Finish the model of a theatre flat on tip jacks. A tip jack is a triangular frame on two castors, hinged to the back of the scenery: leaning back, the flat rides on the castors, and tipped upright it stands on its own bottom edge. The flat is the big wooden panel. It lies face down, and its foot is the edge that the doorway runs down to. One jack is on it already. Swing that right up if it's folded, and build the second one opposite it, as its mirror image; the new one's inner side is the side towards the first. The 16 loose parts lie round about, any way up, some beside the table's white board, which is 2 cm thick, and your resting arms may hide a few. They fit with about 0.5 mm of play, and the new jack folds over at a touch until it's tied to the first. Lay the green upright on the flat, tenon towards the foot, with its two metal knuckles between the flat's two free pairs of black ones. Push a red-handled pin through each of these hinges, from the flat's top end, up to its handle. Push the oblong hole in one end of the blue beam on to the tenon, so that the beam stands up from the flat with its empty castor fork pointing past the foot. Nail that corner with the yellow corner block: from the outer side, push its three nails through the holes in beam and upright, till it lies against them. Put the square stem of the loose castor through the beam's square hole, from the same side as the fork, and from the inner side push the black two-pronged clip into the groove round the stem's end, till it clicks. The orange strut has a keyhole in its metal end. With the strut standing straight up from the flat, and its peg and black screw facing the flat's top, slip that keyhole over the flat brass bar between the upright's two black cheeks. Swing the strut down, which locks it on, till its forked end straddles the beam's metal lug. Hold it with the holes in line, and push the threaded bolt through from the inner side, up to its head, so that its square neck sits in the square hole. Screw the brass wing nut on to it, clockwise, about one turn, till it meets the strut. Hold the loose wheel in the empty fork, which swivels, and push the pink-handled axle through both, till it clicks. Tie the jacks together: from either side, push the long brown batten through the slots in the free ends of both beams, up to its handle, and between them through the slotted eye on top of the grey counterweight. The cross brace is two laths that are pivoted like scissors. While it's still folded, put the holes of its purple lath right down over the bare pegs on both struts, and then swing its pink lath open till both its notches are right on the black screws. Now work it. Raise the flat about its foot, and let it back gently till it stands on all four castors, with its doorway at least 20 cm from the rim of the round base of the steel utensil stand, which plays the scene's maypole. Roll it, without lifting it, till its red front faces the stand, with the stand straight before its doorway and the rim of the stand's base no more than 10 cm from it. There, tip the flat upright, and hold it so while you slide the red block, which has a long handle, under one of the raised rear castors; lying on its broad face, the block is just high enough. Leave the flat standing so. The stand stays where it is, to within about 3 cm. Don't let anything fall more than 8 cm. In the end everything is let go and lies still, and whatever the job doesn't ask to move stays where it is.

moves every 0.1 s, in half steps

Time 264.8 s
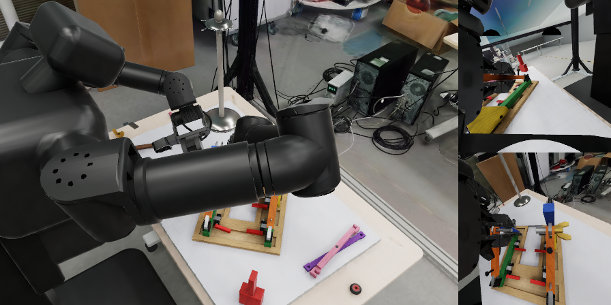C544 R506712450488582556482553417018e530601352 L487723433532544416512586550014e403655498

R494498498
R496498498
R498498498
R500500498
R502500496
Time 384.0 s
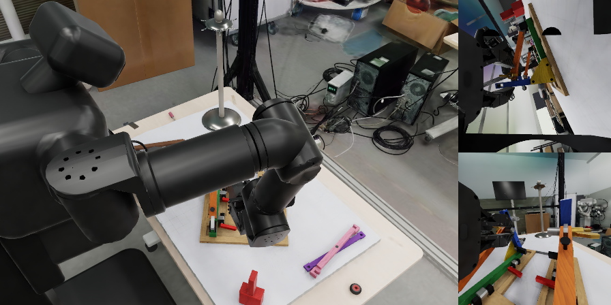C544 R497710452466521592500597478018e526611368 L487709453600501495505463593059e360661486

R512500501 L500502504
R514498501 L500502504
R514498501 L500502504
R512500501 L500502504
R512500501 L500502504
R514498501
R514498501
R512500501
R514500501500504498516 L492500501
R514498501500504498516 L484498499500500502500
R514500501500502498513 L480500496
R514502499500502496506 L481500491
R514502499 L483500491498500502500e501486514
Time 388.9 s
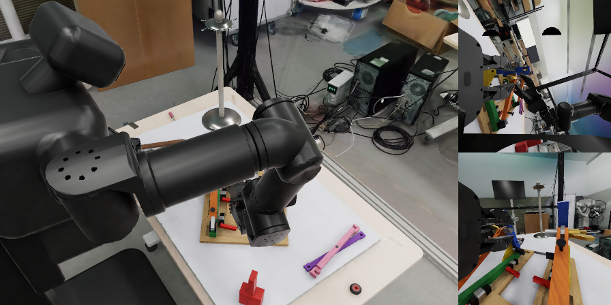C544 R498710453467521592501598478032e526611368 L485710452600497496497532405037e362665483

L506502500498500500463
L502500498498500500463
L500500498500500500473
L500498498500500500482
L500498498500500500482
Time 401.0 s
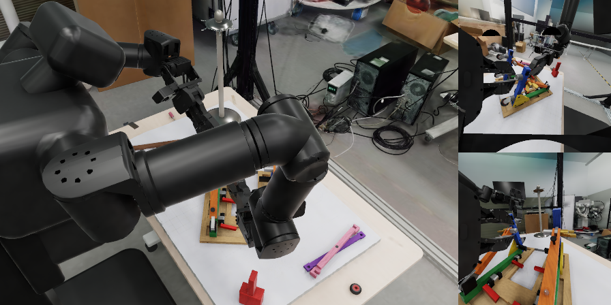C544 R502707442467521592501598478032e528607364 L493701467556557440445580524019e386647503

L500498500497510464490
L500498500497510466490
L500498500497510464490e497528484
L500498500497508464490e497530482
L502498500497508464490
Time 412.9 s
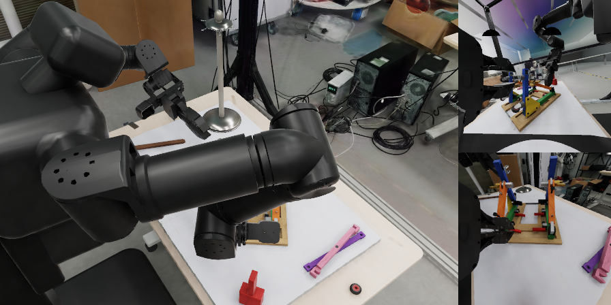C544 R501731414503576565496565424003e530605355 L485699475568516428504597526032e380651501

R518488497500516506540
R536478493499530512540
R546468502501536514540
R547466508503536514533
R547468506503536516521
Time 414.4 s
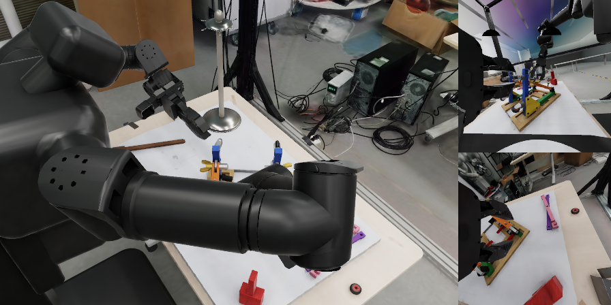C544 R533722407525584548417544466063e530602324 L485699475568516428504597526032e380651501

R550492500503534514500
R550492500501536514500
R550492500501536514500
R552490502501536512500
R550492498501536512500
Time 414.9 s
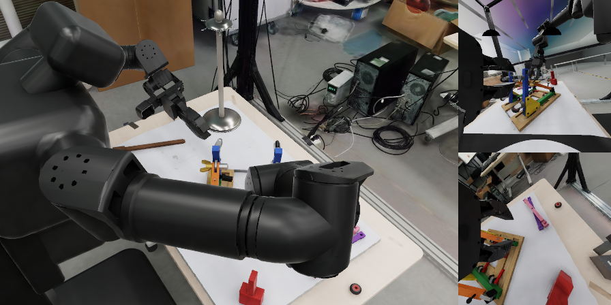C544 R544721405528588539405531496063e530603323 L485699475568516428504597526032e380651501

R550492500501534512500
R550494498501534514500
R550492500501534514500
R550494498501536514500
R550498500501536514500e503514510
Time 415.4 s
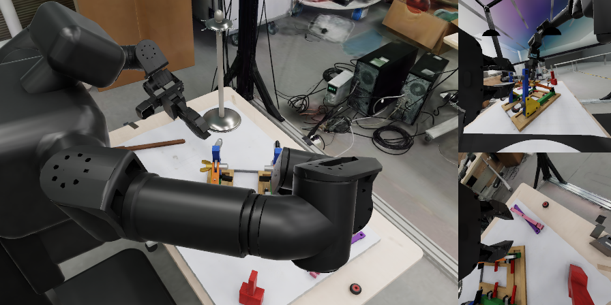C544 R556720403526592530405518527063e530604325 L485699475568516428504597526032e380651501

R550502498501534514500
R548506498501534514500
R548508498501536514500
R544512499501532512500
R538512499501526510500
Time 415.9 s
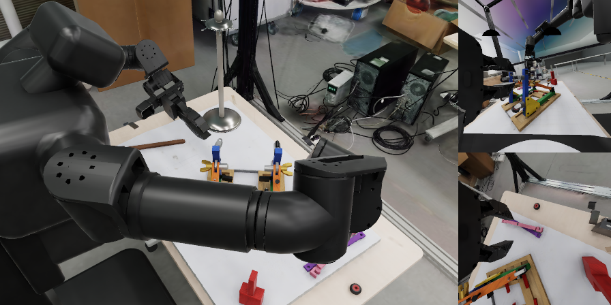C544 R566722402523595523415508552063e531607330 L485699475568516428504597526032e380651501

R528510500501522510500
R518504503500512506500
R514504503500510504500
R514504503500512504500
R514504503500510504500
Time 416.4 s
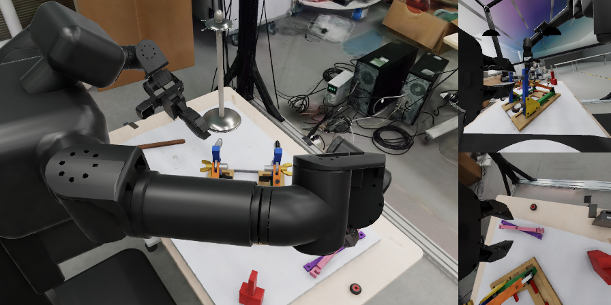C544 R571725401520596519423503564063e532609334 L485699475568516428504597526032e380651501

R512502503500510504500
R512502503500510504500
R514504503502508504500
R512504503502508504500
R506502504500506502500
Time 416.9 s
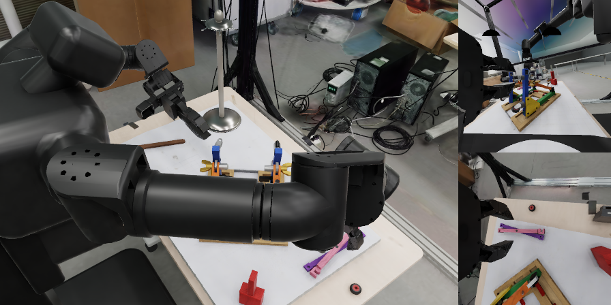C544 R574726400518597518428501570063e532610337 L485699475568516428504597526032e380651501

R502498506
R498498506
R500498504
R500498506
R500498506
R498498506
R498498506
R498498506
R498498506
R498498506
R498498506
hold
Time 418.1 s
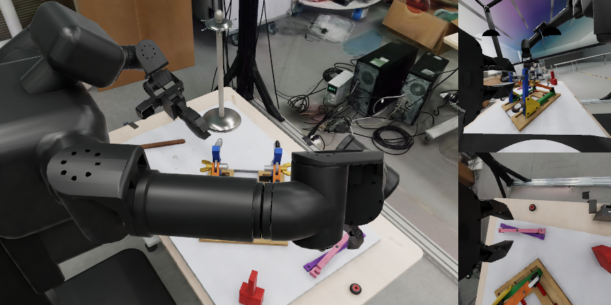C544 R574726401518597518429501570063e532611337 L485699475568516428504597526032e380651501

hold
hold
hold
R502522502500500500484
R504542504502500500484
R502548502500500500488
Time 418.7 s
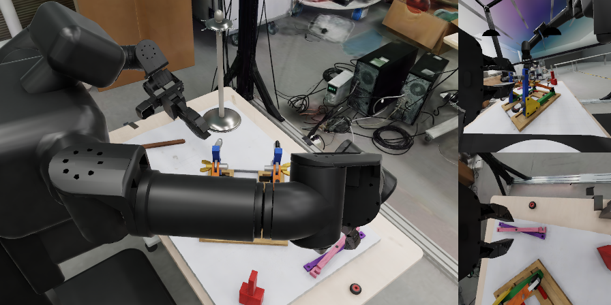C544 R575730402518596519429499570051e532613339 L485699475568516428504597526032e380651501

R502538498498500500495
R504530500
R504528496
R504524494
R501518492
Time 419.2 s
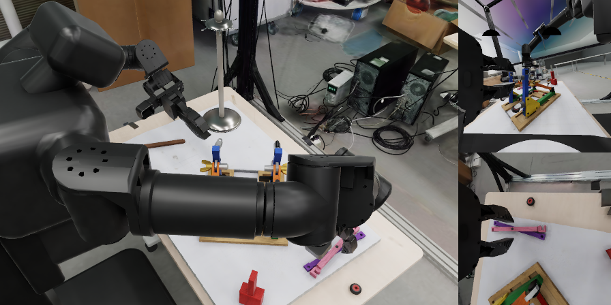C544 R575736404518596519429499570048e532617343 L485699475568516428504597526032e380651501

R504516494
R504518494
R501518492
R501518492
R501514492
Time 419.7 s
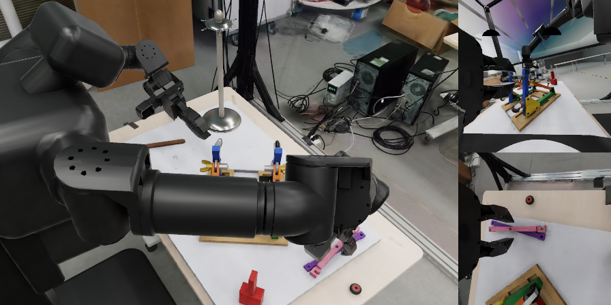C544 R575739404518596519429499570048e531619344 L485699475568516428504597526032e380651501

R501510492498500500460
R503506492498500500460
R501504492498500498462
R501504492498500498480
R499504492498500500486
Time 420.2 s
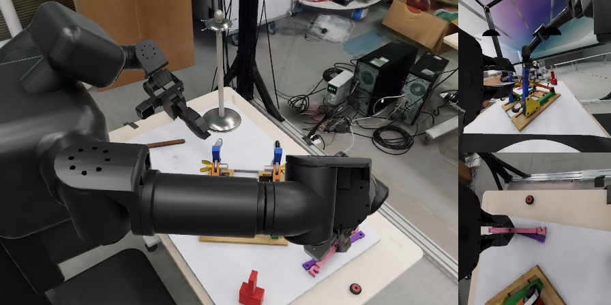C544 R576740404518596519429499571014e531619344 L485699475568516428504597526032e380651501

R499504492498500500486
R499504492498500500486
R499504492
R499504492
R499504492
R499504492
R499504492
R499504492
R500504494
R500504494
R500504494
R500504494
R500504494
R500504494
R500504494
R500504494
R500504494
R500504494
R490460499502504502490 L518462495507494512540
R480418502504508502490 L533430489512488523540
R495428514506506500490 L523436492509494511540
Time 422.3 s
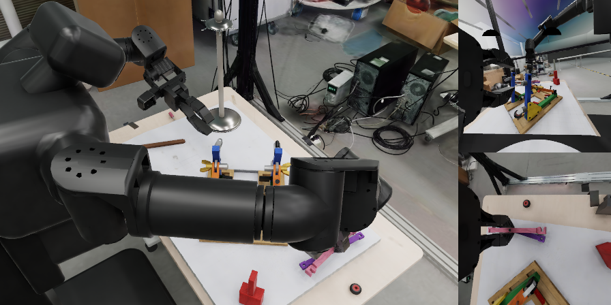C544 R573733401518597518432499573014e532615338 L489691474570526433493595530065e379648502

R476450532512512503490 L521452490509496513540
R450464532516524505490 L529450488512490523537
R456468529516520505490 L527448490509492513526
R454466532516520505490 L525476486509494515514
R448460534516526505490 L531494486512490523500
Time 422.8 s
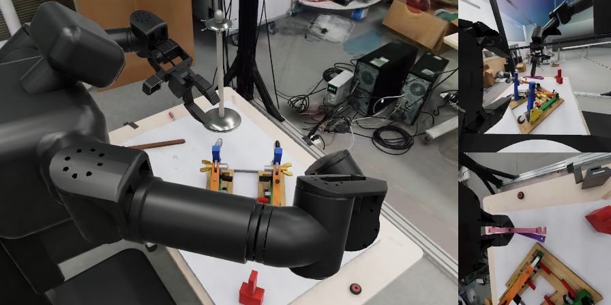C544 R562726405518595524447489584014e531613327 L495683472568545442473589536108e380644504

R456468527514518505490 L527488486509494515500
R454470528514518505490 L527492484507494515500
R446464530516526505490 L533496485510488521500
R452470528514520505490e487516461 L527492482507494515500
R452470526514520505490e487518465 L527492482509494515500
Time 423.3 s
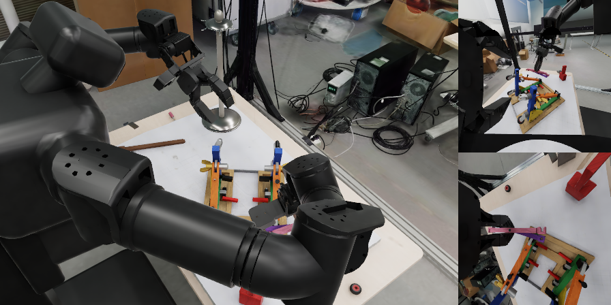C544 R550720410519593530466478591014e528615316 L502682469563560452455580540108e386644505

R446466530517526507490 L535496487512488521500
R452470526515518507490 L529490482507494515500
R454470524514520505490 L527492482507494515500
R450464526516528505490 L533496485512490521500
R450470524512518505490 L529492482507494515500
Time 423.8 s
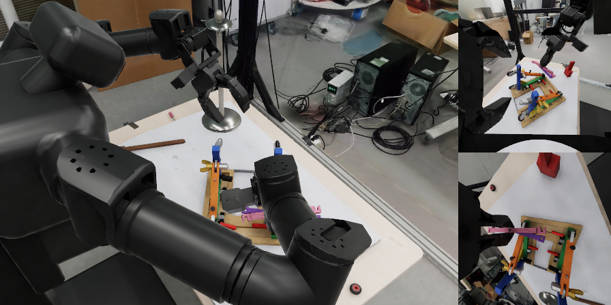C544 R536715414521591536487466593014e526619310 L509682466555575463438566542108e398646504

R452470524512518505490 L529494484507492515500
R450464528516526505490 L533502489512488521500
R452470524514518505490 L529498486509494515500
R448472524512518505490 L529520488509492515500
R446464526517526507490 L533546491512488523500
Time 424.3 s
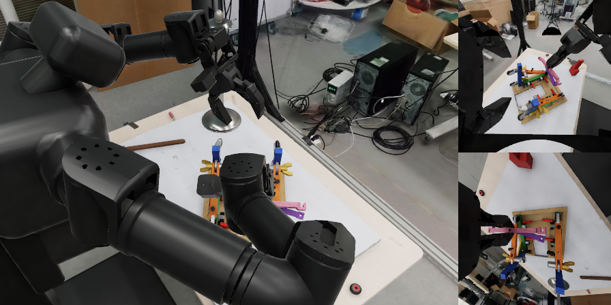C544 R525709418525588541508456589014e526623312 L516685463543587475424550541108e411647501

R446470526515518507490e501534518 L525540484507492517500
R460480523510514503490e500536524 L523538490507492514500e544514475
R466486525510516503490 L522544496507492515500e546514472
R462488525510512505490 L521546486505494516500
R472488522510510503490 L516538495505494514500
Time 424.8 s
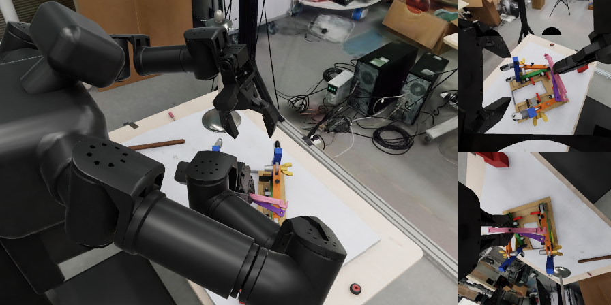C544 R515707422527586544523450584014e526631318 L521697461532593482415536539108e423649494

R483486517508508501490 L512520495503496508500
R491498517 L506508502
R501506516 L504500502
R507508514 L504498502
R505506514
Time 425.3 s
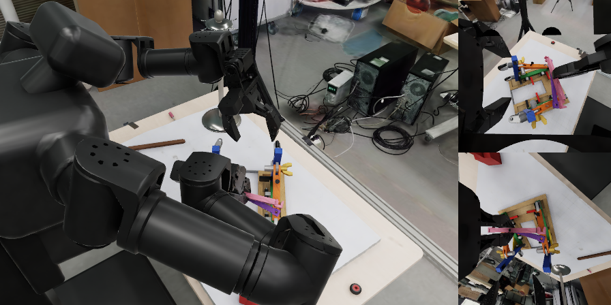C544 R513709424527585545525449582014e526634322 L522699460530594483414534537108e425649493

R505504514
R505504512
R507504512 Le500488506
R505502512 Le501488508
R505498510
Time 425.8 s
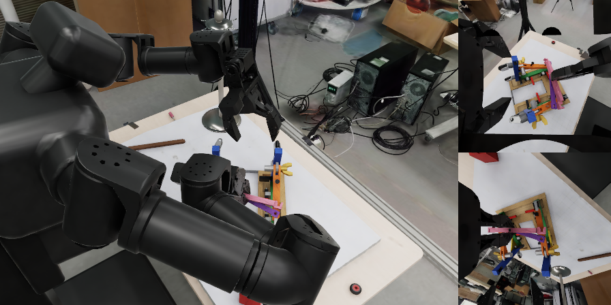C544 R513712425527585544525449582014e526635323 L523699460530594484414534538108e426648494

R507494510
R507492508
R507490508
R507490508
R507490508
R507490508
R507490508
R507490508
R504492506
R504494504
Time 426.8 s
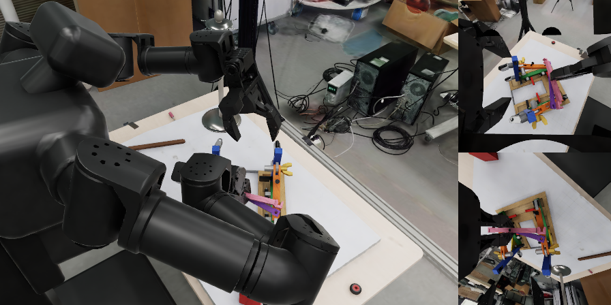C544 R513711426528585545525448582014e526636324 L523698460530594484414534538108e425648494

R502496504
R502496504
R502496502
R502498502
R502498502
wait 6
R502502504
R503506508
R503510508500498498490
R498506504
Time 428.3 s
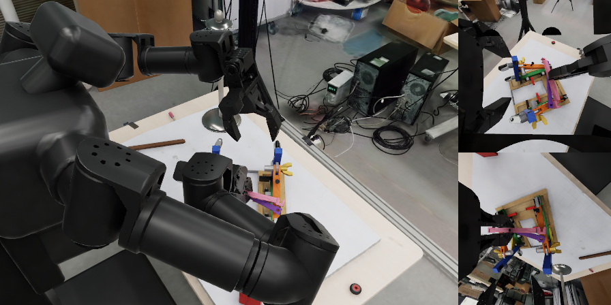C544 R514711428529584546524447582014e526636324 L523698460530594484414534538108e425648494

R498504500
R496506498
R496506496
R496506496
R496506496
R496506496
R496506496
R496504498
hold
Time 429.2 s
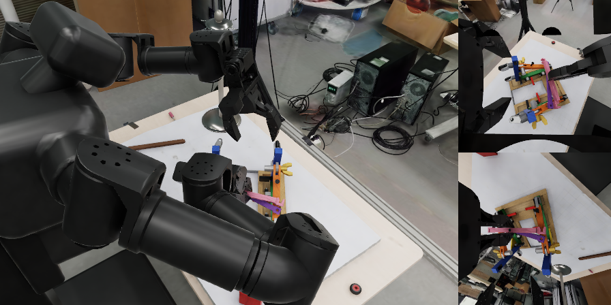C544 R514712428528584546524448582014e526636325 L523698460530594484414534538108e425648494

hold
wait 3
R498502498500498502490
hold
R504498498
R504496502
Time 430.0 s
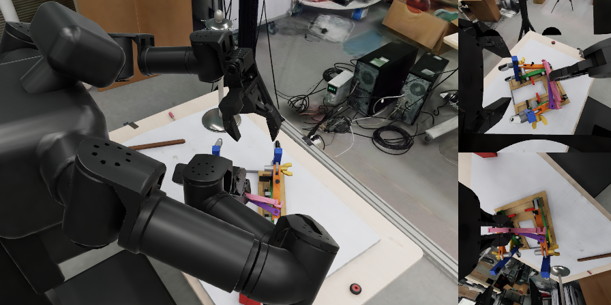C544 R513713427527585546523448582014e526636324 L523698460530594484414534538108e425648494

R504496504
R502494504
R502494504
R502494504
R502494504
R502494504
R502496504
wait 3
R500502502
R502506504502504498490
R500508506
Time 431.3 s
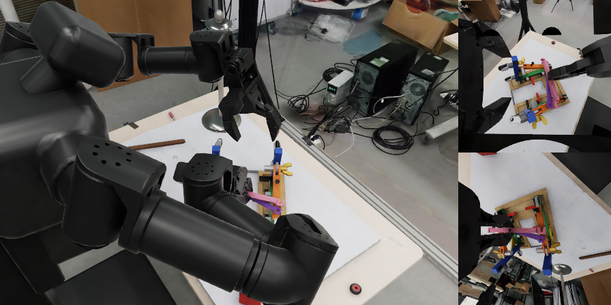C544 R514712428529584546524447581014e526636325 L523698460530594484414534538108e425648494

R496512504
R498514502
R498516502
R498518504
R496518504
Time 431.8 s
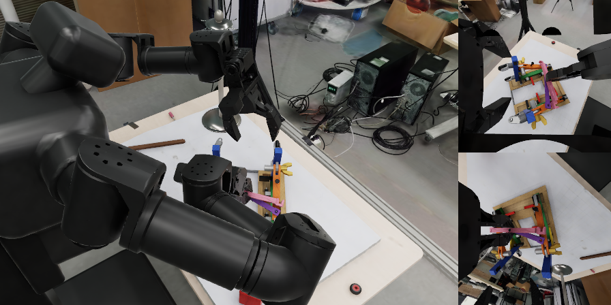C544 R514714430529583547524446581014e525638326 L523698460530594484414534538108e425648494

R496512502
R496514500
R496516500
R496514496
R495512492
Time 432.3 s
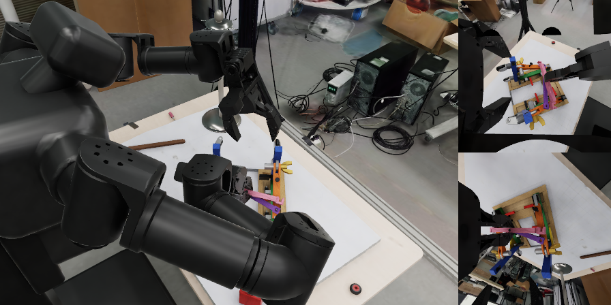C544 R515715431530583547524445580014e525638327 L523698460530594484414534538108e425648494

R495512490
R495512490
R495512490
R495512492
R495512492
R495512490
R495512490
R495512492
R495512492
R495512490
R495512490
R495512492
R495512492
R495508492
R498502494
R500498494
R502492500500498502490
R502494500502496500490
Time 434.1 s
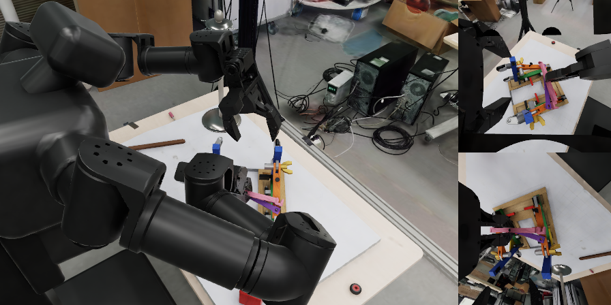C544 R514715430528584546524447581014e526638327 L523698460530594484414534538108e425648494

R500498498502496496490
hold
R498504496
R498502498
R498502496
R498504496
R498504496
R498504496
R498504496
R498504498
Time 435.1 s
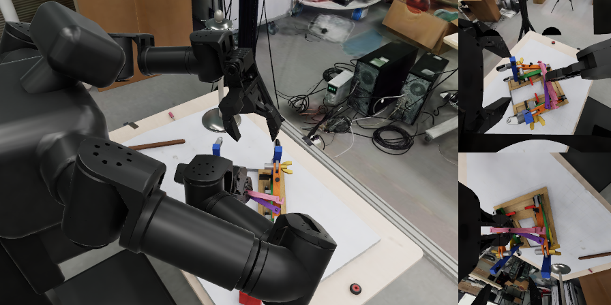C544 R514714430529583548522446581014e526637326 L523698460530594484414534538108e425648494

hold
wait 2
R498504498500498498490
R498504498498496496490
R498504500
R500504502498502496490
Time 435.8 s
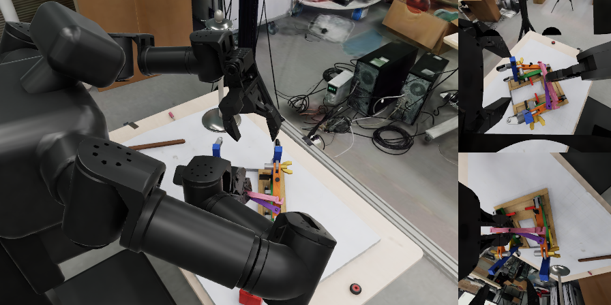C544 R514715430530583547520446582014e526637327 L523698460530594484414534538108e425648494

hold
hold
hold
hold
R500502502
R500502504500502498490
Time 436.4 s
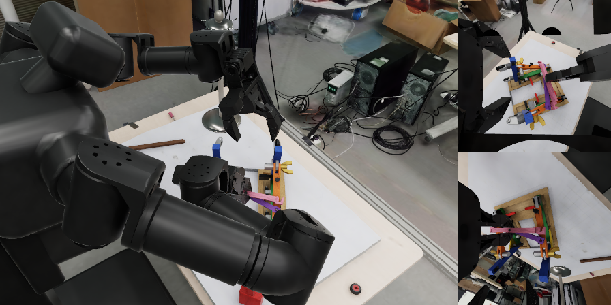C544 R514715431531583546520446582014e526638329 L523698460530594484414534538108e425648494

R500504504
R500504504500502496490
hold
hold
hold
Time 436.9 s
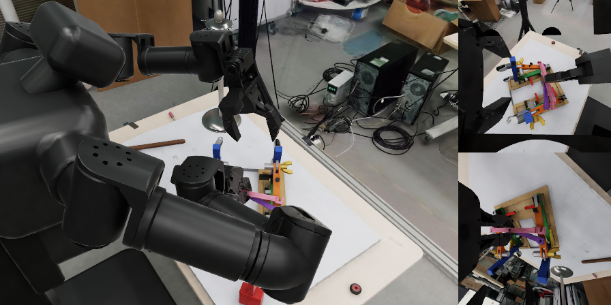C544 R514716431534582546520446582014e526639332 L523698460530594484414534538108e425648494

hold
R500502502
R500504502498500498490
R500506504498502496490
R500506504
R498502502
hold
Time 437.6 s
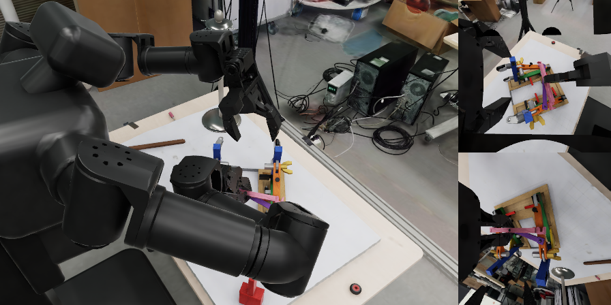C544 R514716432536582545520447582014e526640334 L523698460530594484414534538108e425648494

hold
hold
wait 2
L484456501498496506460
L470412500497492510460
L464398501495488512460
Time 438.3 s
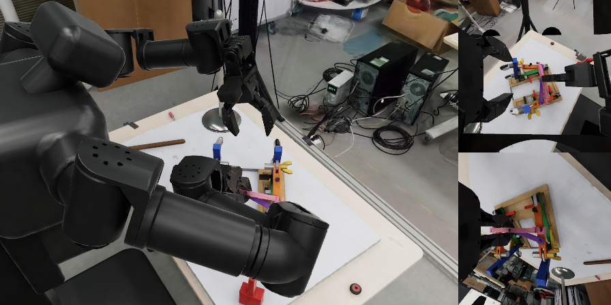C544 R514716432536582545520447582014e526640335 L518688461524596483410528533082e425645496

L452416502493486517460
L440452503492482521472e482462527
L434478503492480525483e474462530
L454496505497488518492
L456510499495490516500
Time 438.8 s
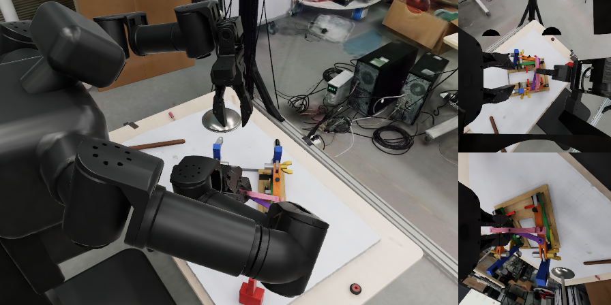C544 R514716432536582545520447582014e526640335 L505679461511597480403515519047e422638500

L440522501492484523500
L456520499493488517500e475478518
L474538498497494508500e479476518
L478556506501494508500
L472570500497494512500
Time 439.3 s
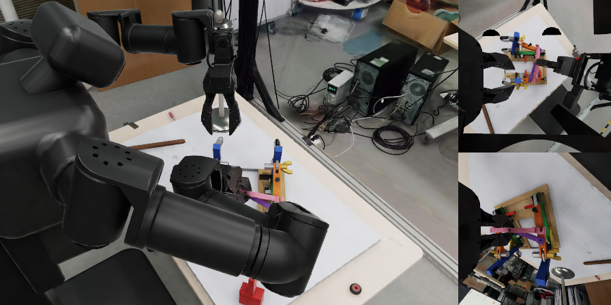C544 R514716432536582545520447582014e526640335 L495689461500597475400502509047e416637503

L480548498497496508500
L488542495e492494505
L495542492e496492504
L492540495500498504500
L494532494
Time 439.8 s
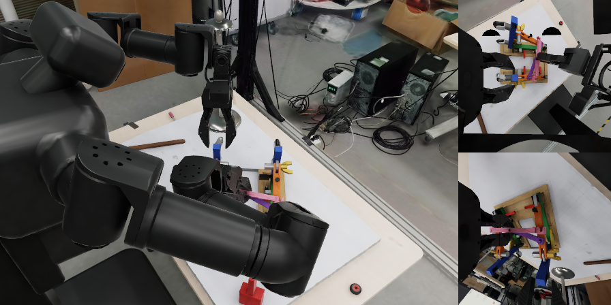C544 R514716432536582545520447582014e526640335 L493699460498597474400500507047e415638503

L496530494
L498526494
L498514496e502490502
L498512496e502488504
L500510502
